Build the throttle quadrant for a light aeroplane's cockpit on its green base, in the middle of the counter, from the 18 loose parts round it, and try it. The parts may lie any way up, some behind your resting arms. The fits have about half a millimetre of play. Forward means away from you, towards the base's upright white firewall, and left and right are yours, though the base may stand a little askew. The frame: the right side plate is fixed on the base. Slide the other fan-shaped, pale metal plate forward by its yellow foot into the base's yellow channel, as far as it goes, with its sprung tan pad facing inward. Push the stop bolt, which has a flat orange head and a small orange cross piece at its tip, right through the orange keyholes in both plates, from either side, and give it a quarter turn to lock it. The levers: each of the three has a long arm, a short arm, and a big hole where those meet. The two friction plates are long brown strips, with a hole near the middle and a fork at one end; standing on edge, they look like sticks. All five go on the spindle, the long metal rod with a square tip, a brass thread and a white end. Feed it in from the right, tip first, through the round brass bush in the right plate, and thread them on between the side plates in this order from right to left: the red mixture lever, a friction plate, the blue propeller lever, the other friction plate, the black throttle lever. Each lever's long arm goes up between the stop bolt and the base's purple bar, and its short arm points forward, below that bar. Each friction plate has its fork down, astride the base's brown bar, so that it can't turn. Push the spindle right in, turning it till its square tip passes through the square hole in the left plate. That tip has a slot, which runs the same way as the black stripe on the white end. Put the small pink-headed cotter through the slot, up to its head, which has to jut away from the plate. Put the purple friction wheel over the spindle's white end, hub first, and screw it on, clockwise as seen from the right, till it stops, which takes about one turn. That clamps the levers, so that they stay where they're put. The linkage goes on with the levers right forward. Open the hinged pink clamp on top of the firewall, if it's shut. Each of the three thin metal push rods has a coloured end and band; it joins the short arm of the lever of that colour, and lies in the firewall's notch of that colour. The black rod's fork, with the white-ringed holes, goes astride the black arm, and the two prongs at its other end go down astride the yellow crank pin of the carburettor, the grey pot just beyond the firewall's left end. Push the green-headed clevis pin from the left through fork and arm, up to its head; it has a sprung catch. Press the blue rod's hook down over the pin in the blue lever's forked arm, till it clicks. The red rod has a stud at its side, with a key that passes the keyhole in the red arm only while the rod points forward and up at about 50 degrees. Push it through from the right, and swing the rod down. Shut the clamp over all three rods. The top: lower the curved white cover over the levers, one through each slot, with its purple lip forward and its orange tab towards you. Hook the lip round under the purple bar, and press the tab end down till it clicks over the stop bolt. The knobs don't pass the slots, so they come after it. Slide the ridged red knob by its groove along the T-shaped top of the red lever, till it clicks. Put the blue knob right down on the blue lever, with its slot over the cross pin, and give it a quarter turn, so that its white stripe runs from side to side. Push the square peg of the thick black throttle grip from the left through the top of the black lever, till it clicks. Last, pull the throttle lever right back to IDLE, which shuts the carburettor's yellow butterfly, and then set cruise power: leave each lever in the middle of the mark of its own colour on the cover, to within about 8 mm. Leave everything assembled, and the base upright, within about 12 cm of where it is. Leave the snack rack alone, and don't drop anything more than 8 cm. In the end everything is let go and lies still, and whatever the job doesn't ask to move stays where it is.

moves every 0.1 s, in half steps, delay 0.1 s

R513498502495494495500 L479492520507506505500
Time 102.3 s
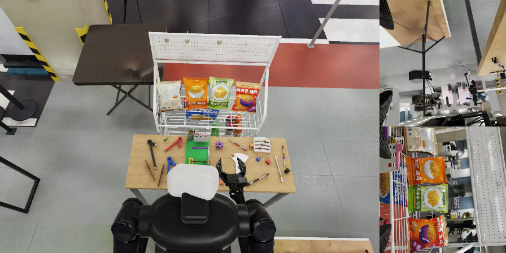C560 R550785379491506599599509508094e566761230 L516819295595532493530406482094e435766236

R525494504490486488500 L459484540512512510500
R535486504489484484500e601478510 L449480556518514511500
R523488502494492491500e592478512 L470486536511510506500
R519490503494490489500 L468488534510510508500e422512561
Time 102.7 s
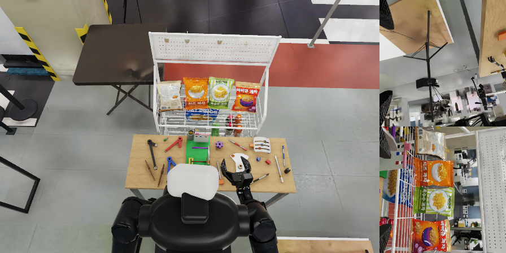C560 R554784380484513598599503516094e578758231 L510816302592538488533410472094e427770244

R523496502490486488500 L455484541512514510500
R533486504489486484500 L441482558516514511500e401502593
R523492502494492491500 L463488539512508508500
R521488502494490491500 L468488534510510508500
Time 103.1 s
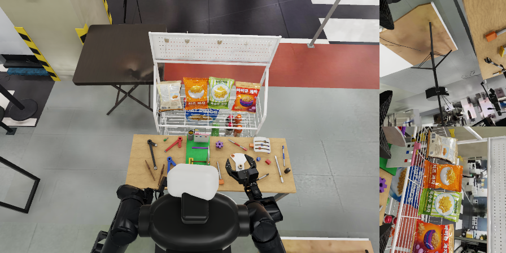C560 R559783380477522595597497524094e590755234 L501813310588545484536415462094e411771259

R527496501488486488500e552476517 L459484540512514510500e438486572
R536486506491484483500 L449482554516514511500
R523492502494490489500 L469490532511508506500
R523494502494492489500 L469488532511510506500
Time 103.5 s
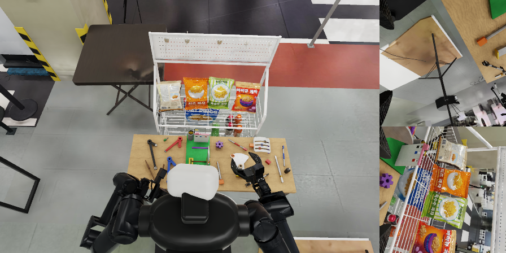C560 R564782380470530591594491534094e599751237 L493810318584552481538421451094e400769272

R525494502490486488500 L458484538512514510500e446466569
R534488506489486486500 L449480554516514511500e437452579
R523490506494492491500 L467490532510510508500
R523490504494492489500 L469490532510510508500
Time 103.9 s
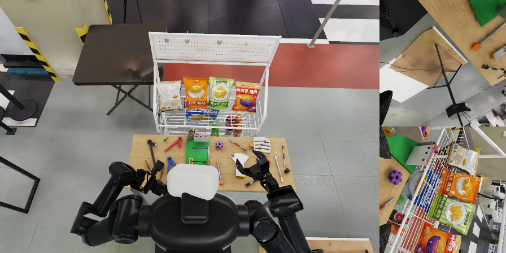C560 R569781381465539585589487543094e606747241 L485807326578558479538428441094e391762283

R527496501490486488500 L459486540512514510500e454444557
R536490506489484486500 L449482554516514511500e445426563
R527494505494492489500 L469490530510510508500
R526492507494492489500 L469490530510510508500
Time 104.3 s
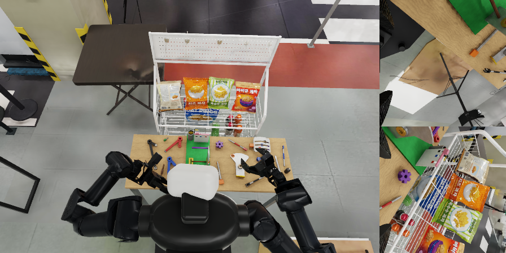C560 R574779381461547579584483552094e613743246 L477803334573565478536436432094e383752294

R527496503490488488500 L456486539512512510500e470440538
R538490507489486486500 L447482555516514511500e467428541
R525494504492492491500 L467490531510510508500
R527494505494492489500 L469490532510508508500
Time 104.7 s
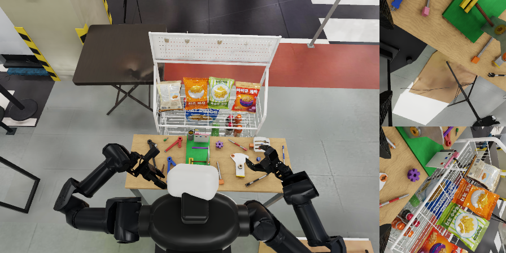C560 R580778382459556572577479560094e619737253 L469800343566572478534445424094e378741301

R529496501490486488500 L459484540512512510500
R540492505489486486500 L449480554516514511500e484448525
R527496503492494491500 L467488532512510508500e489460516
R525496504492494489500 L465490533510508508500
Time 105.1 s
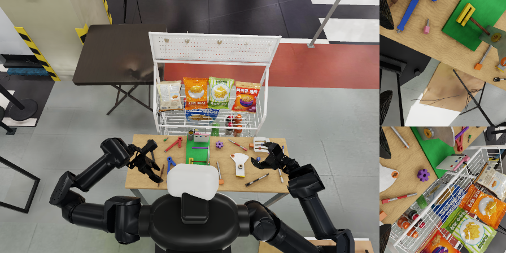C560 R584777382457564564570478568094e624732257 L462797350560577478530453417094e376734305

R529496501488486488500 L459484540512514510500
R538490507489486486500 L449482552516514511500
R525496505494492491500 L469490532510508508500
R523496504492492491500 L467490532510508508500
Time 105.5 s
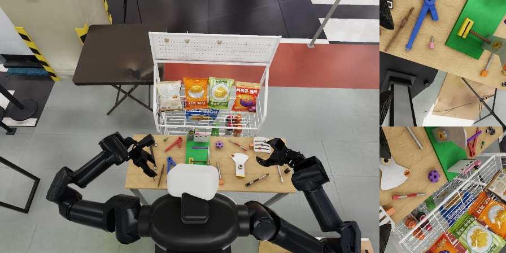C560 R589776382458571556562478575094e627727263 L454794358553582480526462411094e375729307

R529496501488488488500 L459484540514514510500
R538490505489486486500 L447480553516514511500
R525496504494492491500 L467488531509508506500
R523496506494492491500 L467490531510508508500
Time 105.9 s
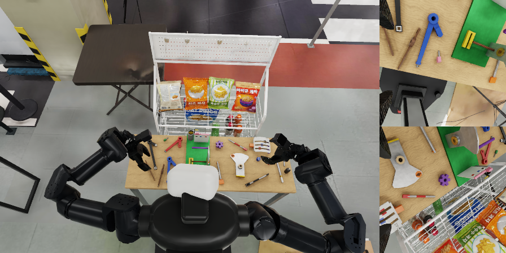C560 R595774383459578547553479582094e630721269 L446791366546587484520472406094e375725308

R527496501490486488500 L457484541512512510500
R536490506489486486500 L449480552514512512500
R525496504492492491500 L467488532509508506500
R523496504492492491500 L469488532509508506500
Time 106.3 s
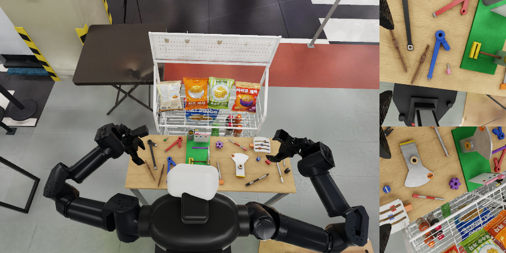C560 R600773383462584538544481588094e632717275 L438788374540591488513481403094e374723309

R529496503488486488500 L455484541512512510500
R534490506489486486500 L448480550516514511500
R525494504494492491500 L467488531509508506500
R523496504492492491500 L467488531507508507500
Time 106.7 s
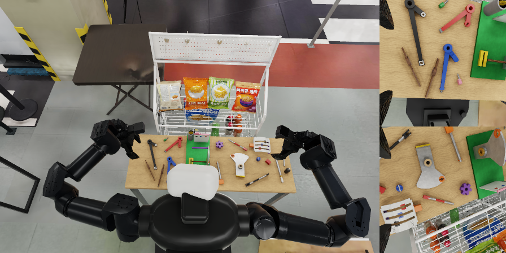C560 R605772383466590528535484592094e632713281 L430784382533594493505490401094e374721310

R529496503490488488500 L457486543512512510500
R531492504490486488500 L454482547514512512500
R523496504492492491500 L469488530509508506500
R529494505492490489500 L488494512
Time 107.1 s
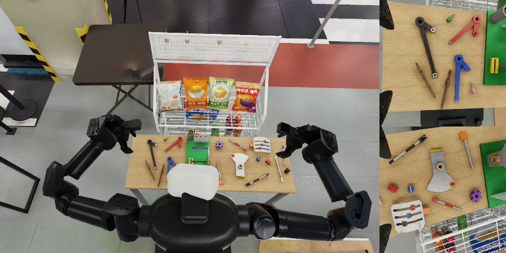C560 R610771384471594519525488596094e633710287 L422781390527596498498499400094e374721311

R533492502487484486500 L494500503
R534492506490486488500
R519496505495494493500
R516500501495496493500
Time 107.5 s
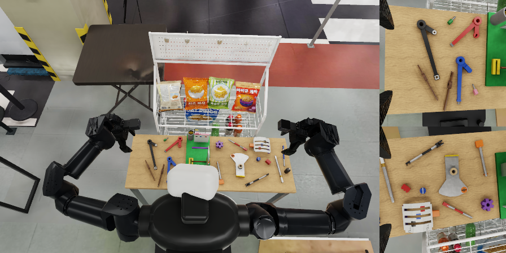C560 R616769384478597511515493599094e632707293 L421781391526596499497499400094e374720311

R516498499493492493500
R516498501493492493500
R518500501495494493500
R516500499495494495500
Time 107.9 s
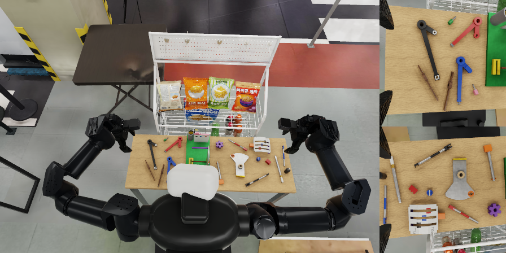C560 R619769385482598505510496599094e632705296 L421781391526596499497499400094e374720311

R516500499495496495500 Le498488502
R514500501495496495500 Le498486502
R506500501
hold
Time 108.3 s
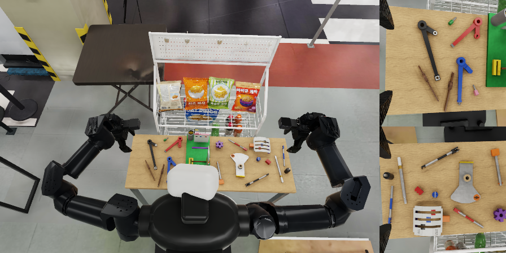C560 R621768385485599502506499600094e631704298 L421781391526597499497500400094e374719311

hold
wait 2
R484522491500484498500
R467542486502468498500
R458554481500462498500
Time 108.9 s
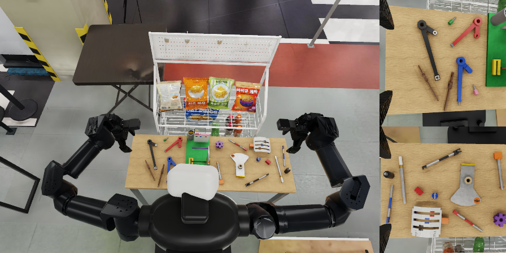C560 R620771384486599501498499600094e631704298 L421781391526596499497500400094e374719311

R458554481500462498500
R458552481502462498493
R458550481502462500493
R456550482500462500492
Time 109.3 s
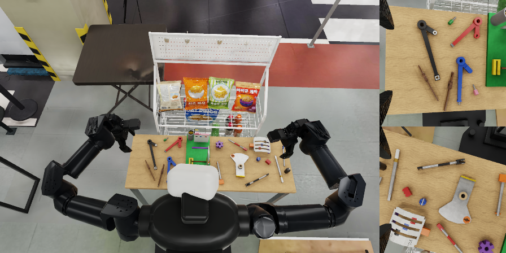C560 R611782381488599499470498596092e631706299 L421781391526596499497500400094e374719311

R458552483500462498495
R458552481502460498495
R458550481502462498500
R456550482500462498500
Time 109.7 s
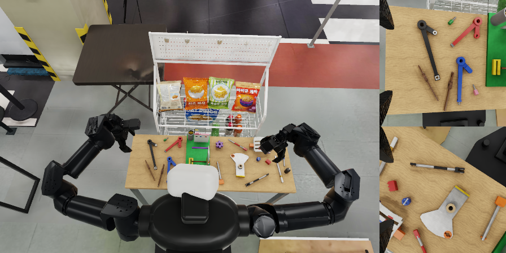C560 R603792378491599497445498583084e630706302 L421781391526596499497500400094e374719311

R456550482500462500500
R458552479500462500495
R458552479500462498495
R456550480500462498494
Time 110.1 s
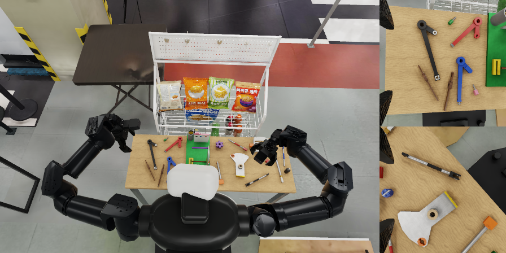C560 R595803375493600495424498565081e629706308 L421781391526596499497500400094e374719311

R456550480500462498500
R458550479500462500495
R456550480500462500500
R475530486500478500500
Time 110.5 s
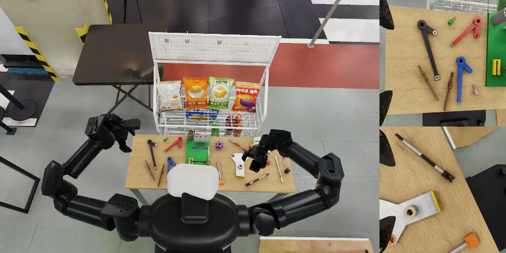C560 R585814371497600495407499537075e625706316 L421781391526596499497500400094e374719311

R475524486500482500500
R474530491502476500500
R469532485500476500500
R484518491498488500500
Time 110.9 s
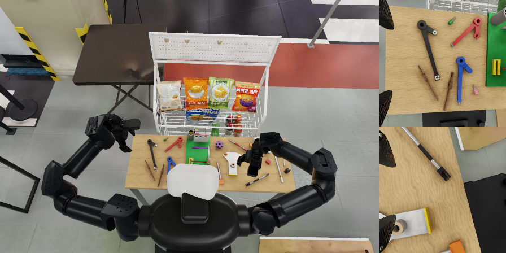C560 R581819370498600495403499525074e623707320 L421781391526596499497500400094e374719311

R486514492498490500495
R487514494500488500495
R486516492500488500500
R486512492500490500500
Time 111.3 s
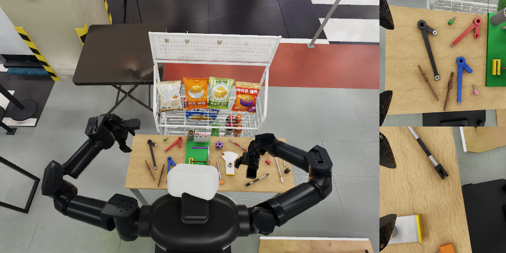C560 R579822369499600495401500516070e621707323 L421781391526596499497500400094e374719311

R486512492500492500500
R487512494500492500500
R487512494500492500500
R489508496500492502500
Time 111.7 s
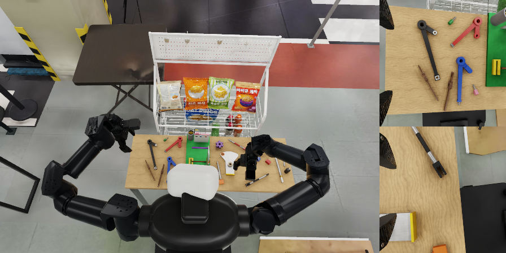C560 R577825368500600495401501510069e620708325 L421781391526596499497500400094e374719311

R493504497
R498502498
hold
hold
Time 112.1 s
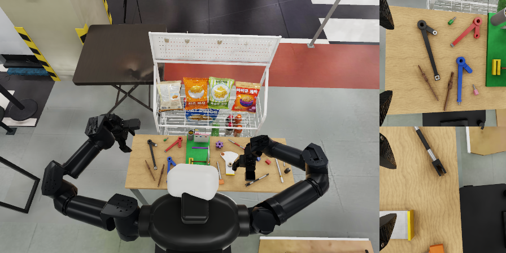C560 R576826367500600495400500507069e619708327 L421781391526596499497500400094e374719311

R472500503
R452502507502498500500
R450500507
R472498503
R478498504500498500500
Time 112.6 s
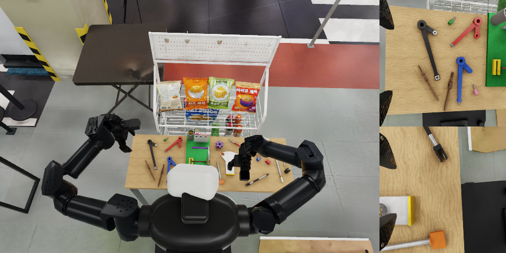C560 R568826369500600496400500506069e616708330 L421781391526596499497500400094e374719311

R476500504
R474500505502498502500
R480500504
R480498502
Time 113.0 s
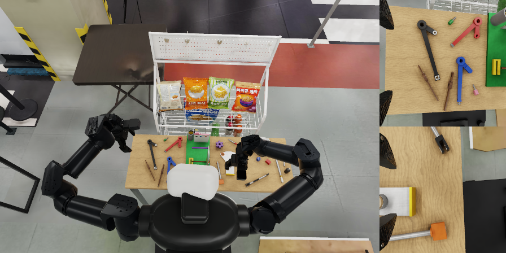C560 R565826369500600496400500505069e614708332 L421781391526596499497500400094e374719311

R480498504500498500500
R482498503
R485498505
R489500504
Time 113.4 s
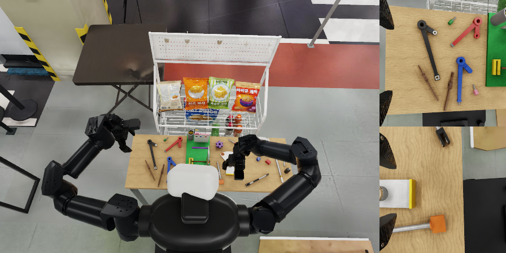C560 R561826370500600496400500504069e613709334 L421781391526596499497500400094e374719311

R494500503
hold
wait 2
R498512500
R500526500
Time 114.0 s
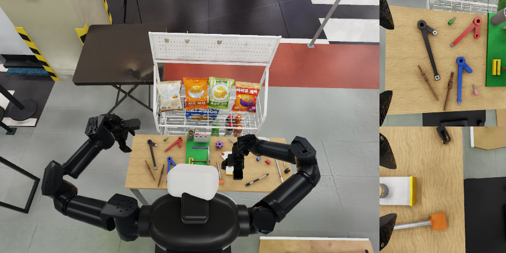C560 R560827370500600496400500504069e612709335 L421781391526596499497500400094e374719311

R502528498
R502522498498502500500
R500518500
R502518500
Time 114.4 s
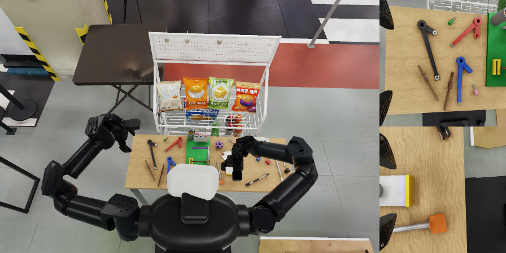C560 R560831370500600496400500505069e611711336 L421781391526596499497500400094e374719311

R502516498
R502510498
R500512498
R500514500
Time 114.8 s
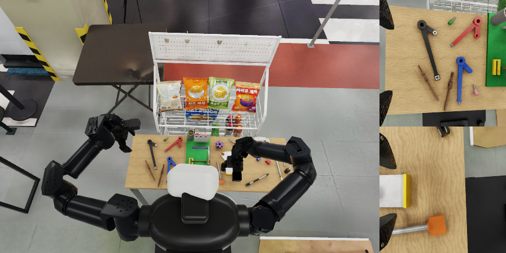C560 R560834370500600496400500505069e610712337 L421781391526596499497500400094e374719311

R500510498
R502504500
hold
R500502500498500500460
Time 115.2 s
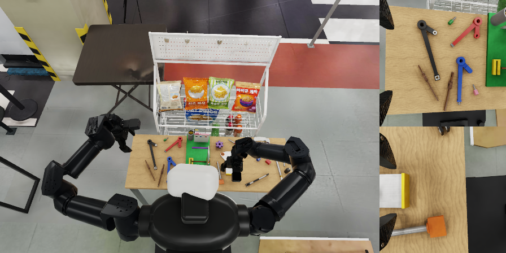C560 R560835370500600496400500505069e610713337 L421781391526596499497500400094e374719311

R500502500498500500460
R500500498500500500460
R500500498500500500460
R500500498500500500460
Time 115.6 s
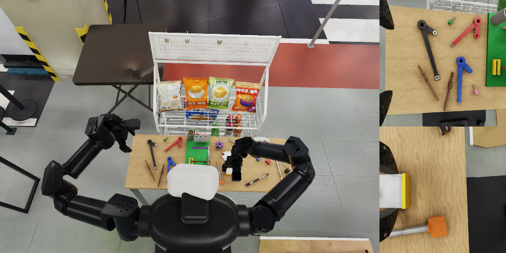C560 R560835370500600495400500505052e609713338 L421781391526596499497500400094e374719311

R500500498500500500460
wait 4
R500470498 L512498498510512500500
R500440498 L524496496520524500500
R497454507 L519498490512516500500
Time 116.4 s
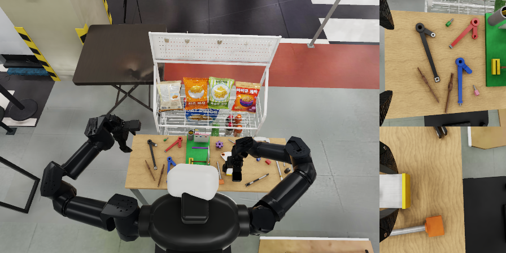C560 R561832369500600494400501505052e611711337 L422780391526596503491505401094e373718309

R487454508507494505490 L515498491512514500500
R482438501511492504490 L519498494518520499500
R481438506511492504490 L519498492514518499500
R474440505514490508490 L517500493512516500500
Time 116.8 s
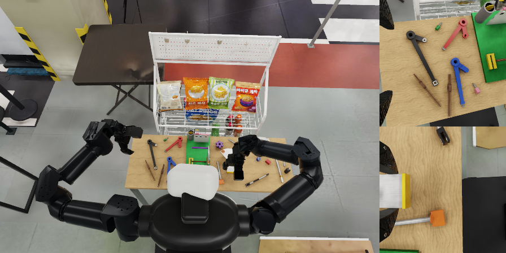C560 R559821369498600499400498502052e615706332 L426780390527596510479517404094e371716304

R472436505518486507490 L517498495516516499500
R464430505520486509490 L517498493516518499500
R477454506513492506490 L509500492508512501500
R478456504513490506490 L509502494508510501500
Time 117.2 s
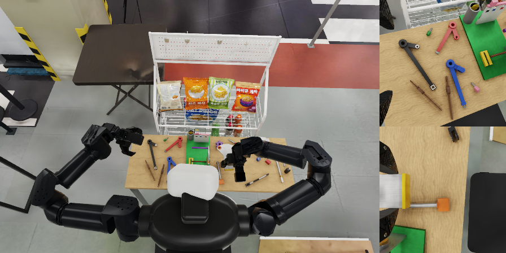C560 R554810369493599509400494493052e619702326 L430779389530594517468527409094e370714300

R474442505518486507490 L517500495514516499500
R466430504520484509490 L519502490516520499500
R465430507522484510490 L521502490518522499500
R460430505527482511490 L523500490518522501500
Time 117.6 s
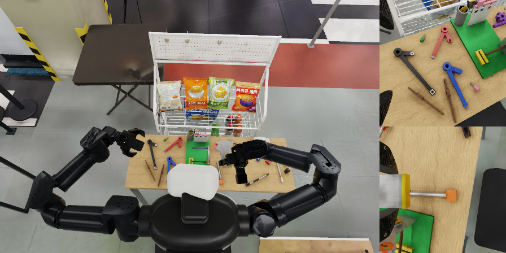C560 R548797370486596522402490482052e623701319 L434778388534591525456539419094e369712296

R470452502518486507490 L515502491512516500500
R469462500518484509490 L517502491514518499500
R467462506527480511490 L523500492522524500500
R464470501528478511490 L528500489524528500500
